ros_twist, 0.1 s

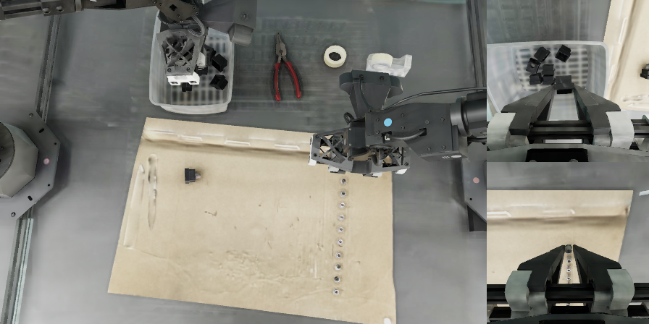R 12 -165 49, 3 1 -100, -7 -100 -1, 7. L 175 103 123, 1 -11 -99, -100 -1 -1, 23. Camera -168 -18 788, 24 5 -97, 4 -100 -4

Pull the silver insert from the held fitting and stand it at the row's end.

right_twist: {linear: {x: 0.003, y: -0.004, z: -0.005}, angular: {x: 0.00, y: 0.00, z: 0.00}}
right_gripper: {position: 0.000}
left_twist: {linear: {x: 0.000, y: -0.006, z: 0.002}, angular: {x: 0.00, y: 0.00, z: 0.00}}
left_gripper: {position: 0.000}
